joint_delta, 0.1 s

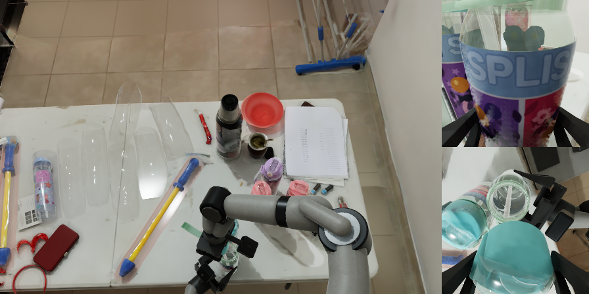R joints -90 12 -89 -94 -73 -66 -16, 312 53 274, -1 -1 -100, -92 39 1, 65. L joints 10 50 -50 -99 10 -37 1, 307 24 94, 66 -75 -7, -75 -66 0, 65. Camera 20 31 1354, 48 1 -88, 0 -100 -1

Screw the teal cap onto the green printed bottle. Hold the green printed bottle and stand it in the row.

R498499504505505502499464 L499501499501503500493465
